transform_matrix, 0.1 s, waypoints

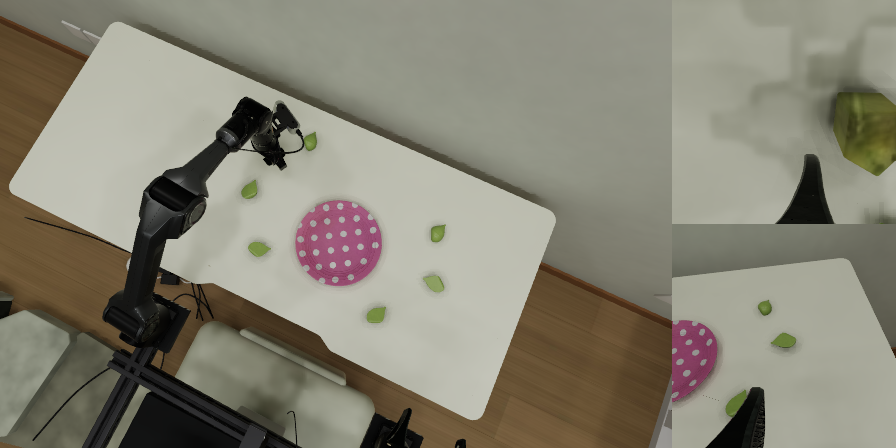R 108 -306 327, 86 1 -50, -3 -100 -7, 100. L 493 283 55, -1 1 -100, -45 -89 0, 56. Camera 234 -54 1097, 16 8 -98, 46 -89 0
right matrix: 0.501 -0.027 0.865 0.108 -0.078 -0.997 0.014 -0.306 0.862 -0.074 -0.502 0.327; gripper: 0.100
left matrix: 0.891 -0.454 -0.015 0.493 -0.454 -0.891 0.006 0.283 -0.016 0.001 -1.000 0.055; gripper: 0.056

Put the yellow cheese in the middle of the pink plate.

left matrix: 0.884 -0.467 0.006 0.498 -0.467 -0.884 0.004 0.276 0.003 -0.006 -1.000 0.023; gripper: 0.055
